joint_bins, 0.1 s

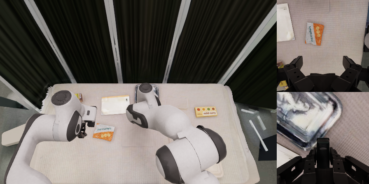R joints 24 18 -2 -127 2 145 25, 509 -38 93, 0 2 -100, -76 -65 -1, 26. L joints 1 -41 0 -153 0 112 45, 333 255 310, 1 0 -100, -100 -1 0, 85. Camera 65 -26 1174, 49 2 -87, 4 -100 0

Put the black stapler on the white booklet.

132 138 129 145 128 121 133 0 128 128 128 128 128 128 128 255
